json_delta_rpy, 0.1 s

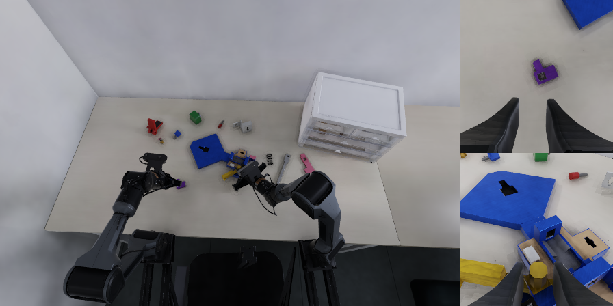R 315 -7 61, 68 56 -48, 64 -77 0, 23. L 214 275 164, 38 -4 -92, -12 -99 -1, 21. Camera -93 13 992, 46 2 -89, 3 -100 -1

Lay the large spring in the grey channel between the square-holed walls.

{"right": {"position": {"x": -2.5, "y": -0.6, "z": 1.9}}, "left": {"position": {"x": 1.7, "y": -0.3, "z": -1.8}, "rotation": {"roll": -0.2, "pitch": 0.6, "yaw": 0.5}}}
